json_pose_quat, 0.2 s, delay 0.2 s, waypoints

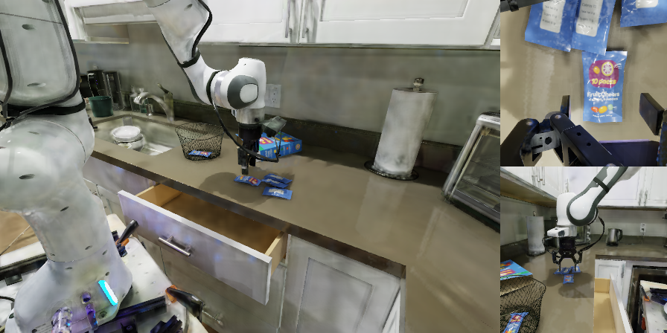R 504 35 51, -1 0 -100, -90 -44 1, 69. Camera -19 -499 430, 63 64 -44, 72 -70 2
{"arm": {"position": [0.504, 0.035, 0.051], "rotation": [0.002, 0.849, -0.529, -0.003], "gripper": 0.069}}

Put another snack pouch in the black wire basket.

{"arm": {"position": [0.502, 0.031, 0.048], "rotation": [0.000, 0.851, -0.526, 0.001]}}
